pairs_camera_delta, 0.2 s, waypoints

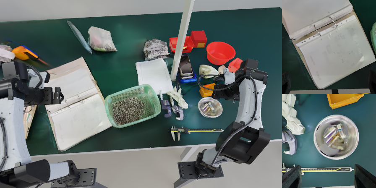R 385 11 797, -6 26 96, 100 6 4, 66. L -391 18 704, 0 11 99, 100 -7 1, 98. Camera 882, -2 -57 -82

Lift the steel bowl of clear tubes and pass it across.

R: position x=+22 y=+12 z=+31 rotation rx=-2.2 ry=-3.3 rz=+1.1 grip=-11
